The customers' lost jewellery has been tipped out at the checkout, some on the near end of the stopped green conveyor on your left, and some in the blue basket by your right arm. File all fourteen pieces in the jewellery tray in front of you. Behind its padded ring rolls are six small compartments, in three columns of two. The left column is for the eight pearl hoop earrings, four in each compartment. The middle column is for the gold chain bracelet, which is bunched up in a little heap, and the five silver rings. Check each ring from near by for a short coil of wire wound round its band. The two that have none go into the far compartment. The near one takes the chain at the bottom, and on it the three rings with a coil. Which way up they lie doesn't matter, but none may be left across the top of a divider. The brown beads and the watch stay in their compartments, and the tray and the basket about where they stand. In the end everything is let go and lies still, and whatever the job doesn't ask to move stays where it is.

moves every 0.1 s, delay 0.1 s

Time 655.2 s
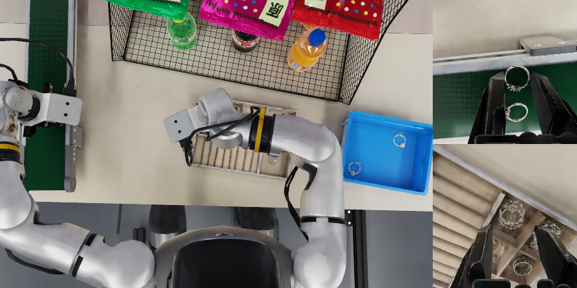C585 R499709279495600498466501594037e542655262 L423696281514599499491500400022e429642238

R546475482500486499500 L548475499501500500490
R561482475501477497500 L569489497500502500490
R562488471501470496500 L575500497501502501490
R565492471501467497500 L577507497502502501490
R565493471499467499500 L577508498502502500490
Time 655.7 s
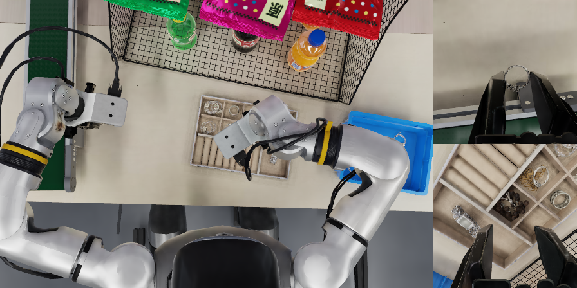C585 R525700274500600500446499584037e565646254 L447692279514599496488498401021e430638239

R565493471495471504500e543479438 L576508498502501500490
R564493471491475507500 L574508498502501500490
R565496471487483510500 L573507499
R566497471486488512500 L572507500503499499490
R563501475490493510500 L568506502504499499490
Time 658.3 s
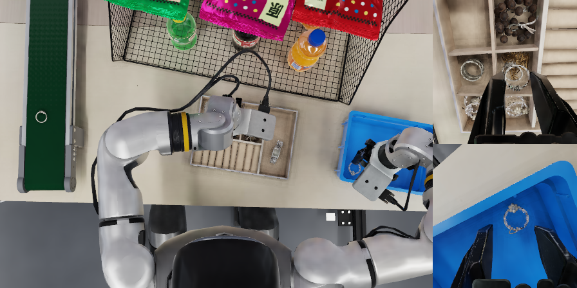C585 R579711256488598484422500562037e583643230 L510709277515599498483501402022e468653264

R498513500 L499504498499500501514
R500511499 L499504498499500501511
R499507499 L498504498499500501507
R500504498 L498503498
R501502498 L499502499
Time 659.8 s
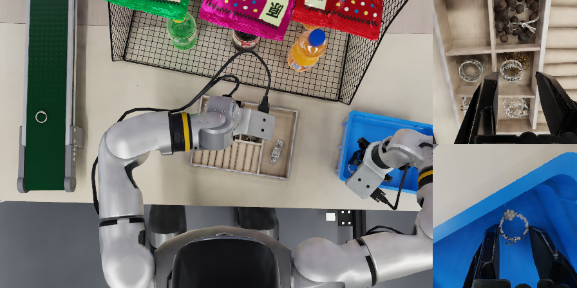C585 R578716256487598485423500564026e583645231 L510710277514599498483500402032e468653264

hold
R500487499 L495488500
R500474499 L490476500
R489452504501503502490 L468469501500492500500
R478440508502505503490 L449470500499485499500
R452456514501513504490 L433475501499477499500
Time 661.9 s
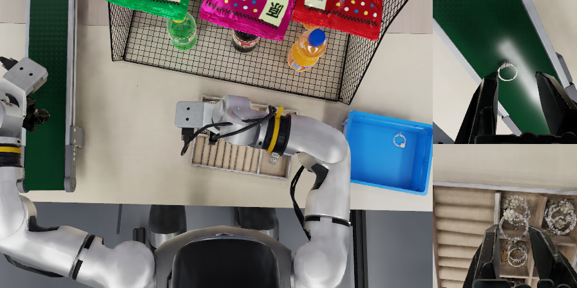C585 R500710277482598498509504599026e545657262 L415690282507599512586500449032e428640237

R495494507504500502490 L495501498
R495494506503499502490 L497501498
R496494505502500502490 L497501498
R496494505502500502490 L497501498
R497494504 L498500498
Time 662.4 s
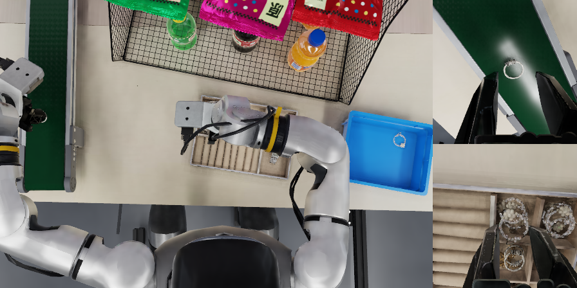C585 R500711278481598499509503600026e544658262 L414690282507599512586501449032e428640238

R497495504 L499500498
R498497502
hold
hold
hold
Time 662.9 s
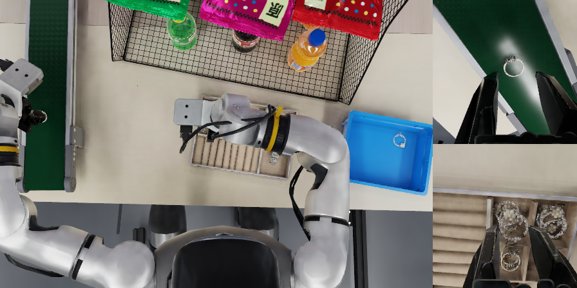C585 R499709279480598501509501600026e544658262 L413690281506599512586500449032e428640237

hold
R500503499 L499510500500495500500
R499505499 L498519499500490500500
R499505499 L500520500501491499500
R500503499 L502515503502496498500
R501502500500500499514 L502508503
R501502499500500499509 L502503504
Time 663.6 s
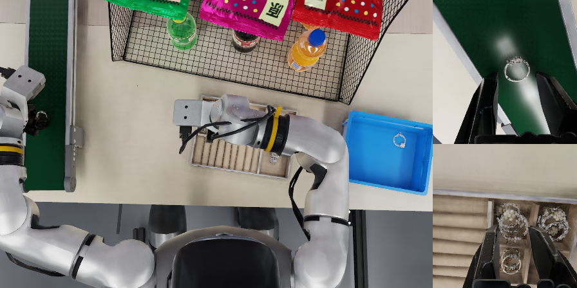C585 R499710279479598501509501600028e544658262 L412697280505599511591500458032e428643237

R501502499 L502502502
R502502499 L502502502
R501502499 L502502501500500500481
L502502501500500500481
Re501495501 L502502501500500500490
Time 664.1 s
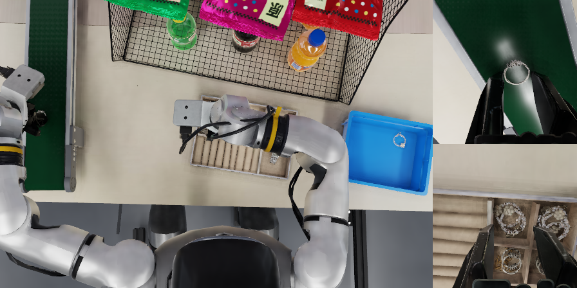C585 R499710279480598501509501600035e544658262 L412697281505599512591500458023e428643238

Re501495501 L502502500500500500492
R499500498 L502502500499501499492
L502502500499501499492
L502502500
L501502500
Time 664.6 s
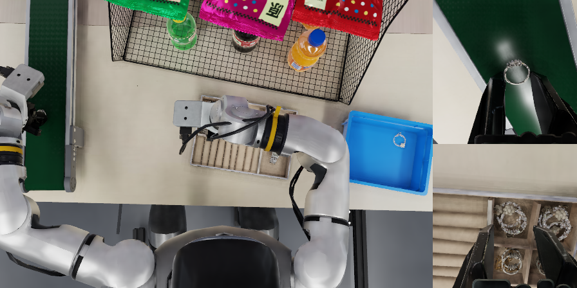C585 R499711279480598501509501600035e544657262 L412697281506599513591500458022e428643238

L501502500
hold
L501502499
L501502499
L502502499
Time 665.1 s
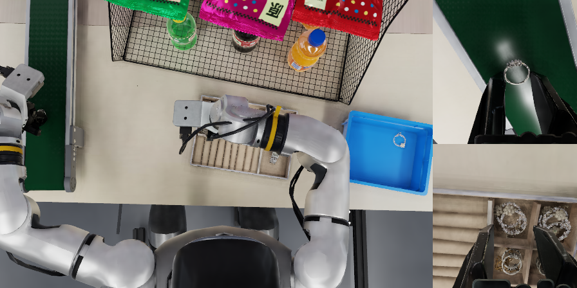C585 R499711279480598501509501600035e545656262 L412697281506599513591500458022e428643238

L501502499
L501502499
R504488500 L505491499
R508476499 L508481499
R530473495500501500500 L523476498500506501490
R549478491499502500500 L533478496501509502490
R565484489499504499500 L551486496500516501490
R565489485498503499500 L562490498501520499490
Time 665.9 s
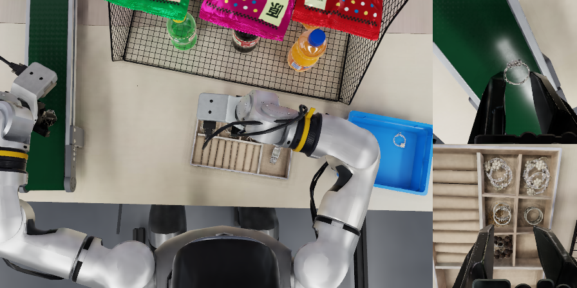C585 R514702280482598504515499599035e557650259 L422691280506599511587500450022e428640236

R567492486498503498500 L566495498501524500490
R568494486498503498500 L569499498502527500490
R568495489498514497500 L569503498502530499490
R567495490497524497500 L568504498502531499490
R562497491496533497500 L566506499502531499490
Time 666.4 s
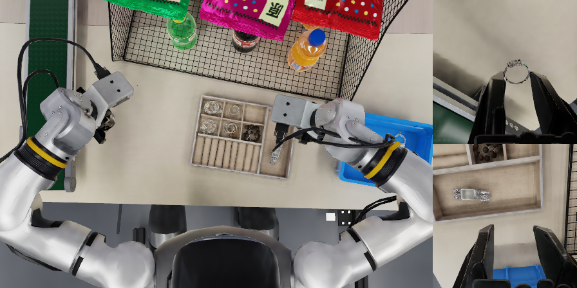C585 R547697276487599505532500595035e578641241 L451693279511599506560498420022e431640242

R560498493497539498500 L565506499503531499490
R559499494497541498500 L564507499503530500490
R560499495497542498500 L564507500503529500490
R566500494497541498500 L559508501503524501490
R573501492498540498500 L556508503503521500490
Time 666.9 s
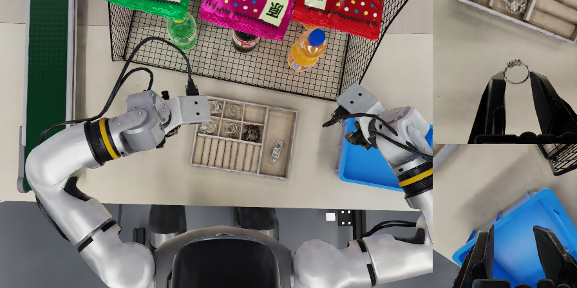C585 R574696273494600506579501562035e582639231 L482698276514599499514497401022e444645256

R573505491498527499500 L551509505503515500490
R572509492499514498500 L546510506503512500490
R555521493499505498500 L537511506504506500490
R538531493499502498500 L529512508504503500490
R520531494 L518513508504500500490
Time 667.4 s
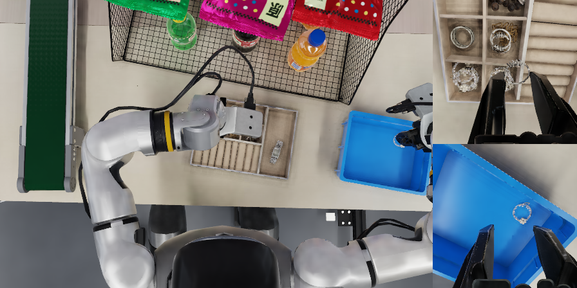C585 R600701272496600506593502536035e583641231 L504705275514599496491497400022e462650264

R511525497 L509514508503499500490
R505514497 L503507507
R504506496 L502500506
R504502495 L501496505
R504502494 L501496505
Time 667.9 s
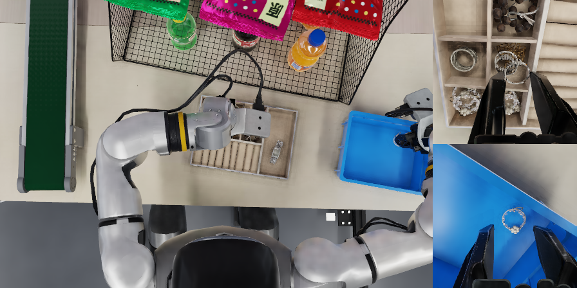C585 R603708272496600507593501536035e582646233 L508710276514599496492498400022e467654264

R504501494 L501496505
R504501494 L501496505
R503501496 L501497504
R503501497 L501497503
R502501498 L501498502
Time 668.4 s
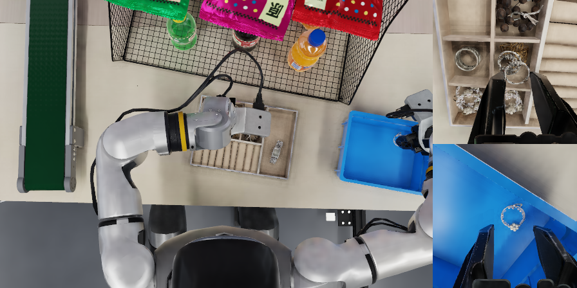C585 R603709271497600506594501535035e582646233 L508710277514599498492499400022e467654264

L501498501
hold
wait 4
R500506501500507500500 L500503500
R500511501500514500500 L500505500
R500514502500515500500 L500505500
